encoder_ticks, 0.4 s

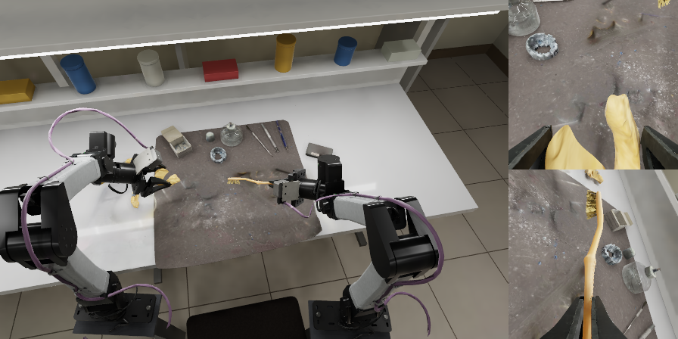R joints 13 97 39 22 -50 -77, 341 -98 132, 34 86 -37, 73 1 69, 5. L joints 9 96 57 -33 52 63, 349 229 138, 31 -75 -58, -91 -42 6, 61. Camera -120 -38 924, 54 0 -84, 3 -100 2
2197,3147,2491,2299,1482,1177,5,2150,3144,2699,1675,2643,2766,61

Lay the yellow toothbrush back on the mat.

2243,3149,2517,2113,1482,1385,0,2397,3209,2667,1601,2665,2985,22
